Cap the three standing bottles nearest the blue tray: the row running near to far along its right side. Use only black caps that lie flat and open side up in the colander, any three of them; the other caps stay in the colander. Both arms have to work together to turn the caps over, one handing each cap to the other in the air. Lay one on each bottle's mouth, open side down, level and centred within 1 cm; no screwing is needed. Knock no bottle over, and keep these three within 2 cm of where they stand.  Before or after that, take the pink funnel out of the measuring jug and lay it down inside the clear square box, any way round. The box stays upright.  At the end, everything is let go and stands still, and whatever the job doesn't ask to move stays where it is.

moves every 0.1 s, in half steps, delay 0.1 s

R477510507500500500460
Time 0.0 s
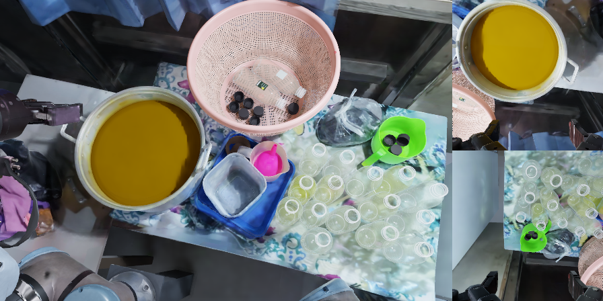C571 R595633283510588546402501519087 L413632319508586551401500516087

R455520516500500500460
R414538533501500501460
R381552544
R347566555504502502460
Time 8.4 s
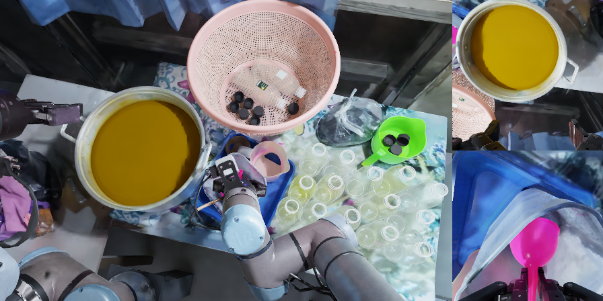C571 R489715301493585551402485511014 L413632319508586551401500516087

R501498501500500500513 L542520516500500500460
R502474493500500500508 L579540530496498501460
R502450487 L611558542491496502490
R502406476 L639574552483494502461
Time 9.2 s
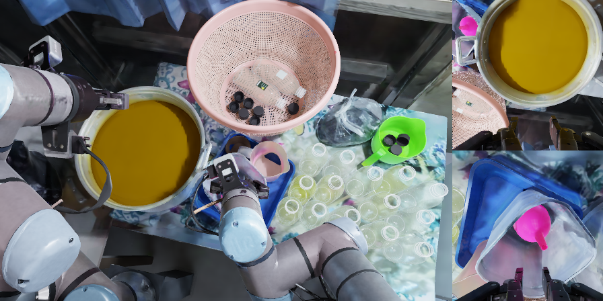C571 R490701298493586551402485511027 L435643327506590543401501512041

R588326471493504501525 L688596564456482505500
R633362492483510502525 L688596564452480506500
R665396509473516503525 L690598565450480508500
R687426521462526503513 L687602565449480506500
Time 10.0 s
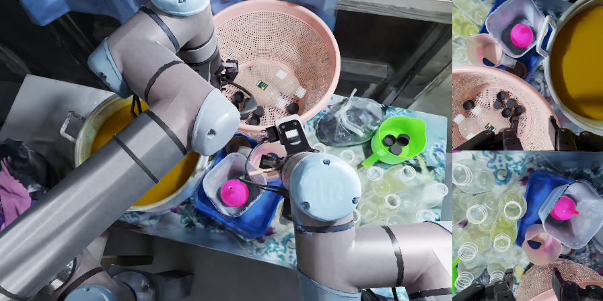C571 R523673298498595532405489528051 L480667343498600505400498497040

R712462536443538503500 L631670545464484505500
R697466534453530502500 L605688534471488504500
R684468532462524503500 L582700528479492503500
R652474527474516502500 L557694518486494502500
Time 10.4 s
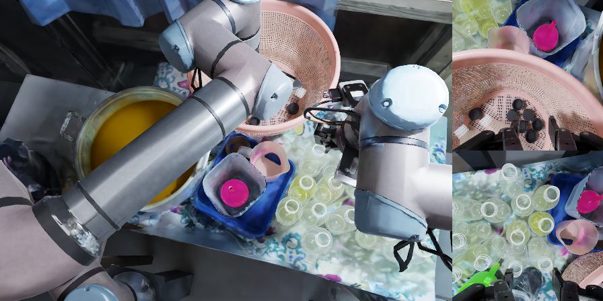C571 R548668303501600509410496544051 L496687349496599490401495490040

R622480521484510501500 L535686511492496500500
R581486515493506501500 L520658504
R550492511 L508628500
R527496505 L504586499
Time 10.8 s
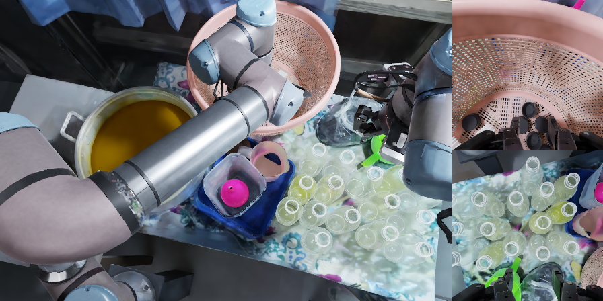C571 R564666306500600501413500549051 L501708351496599485401494489040

R514498503 L501554499
R506500503 L500530500
L500516500
L500510500
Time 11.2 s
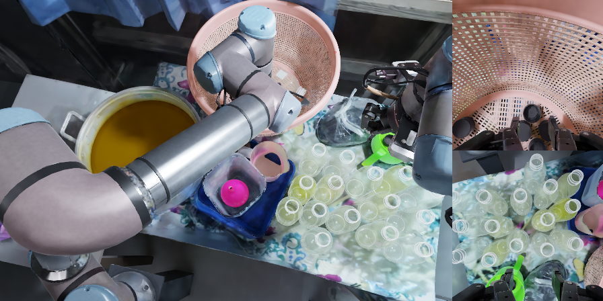C571 R566665306500600501413500549051 L502716351496599485401495489040

L499506499
L499506499
L499504499
hold
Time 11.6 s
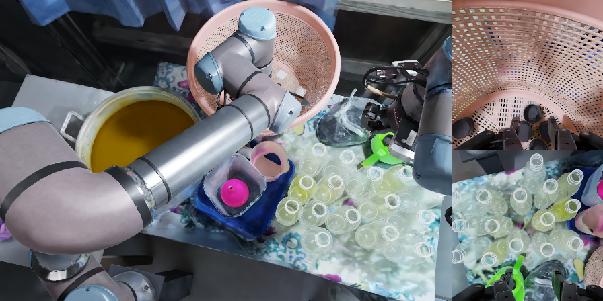C571 R566665306500600501413500549051 L502717351496599485401495489040

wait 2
L500516497
L499532496
L499544493
L500552492
L499552490
L499552490
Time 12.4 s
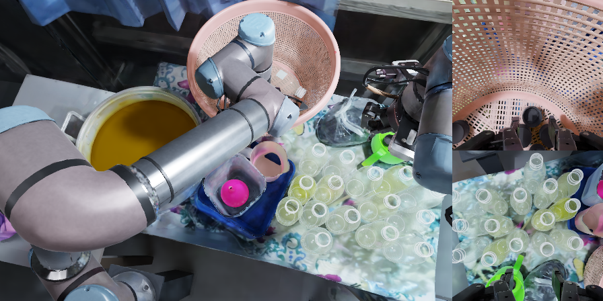C571 R566665306500600501413500549051 L501722350496599485401494488040

L500548492
L499544493
L499538493
L500534494
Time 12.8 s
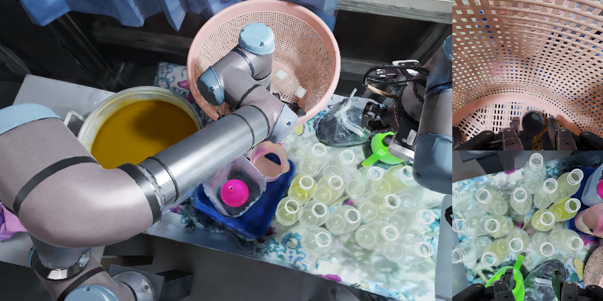C571 R566665306500600501413500549051 L501727349496599485401494488040

L500530494
L500526494
L500518497
L500512497
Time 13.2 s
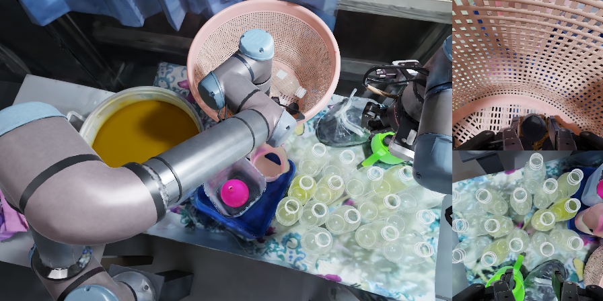C571 R566665306500600501413500549051 L501731348496599485401494488040

L501506499
hold
hold
hold
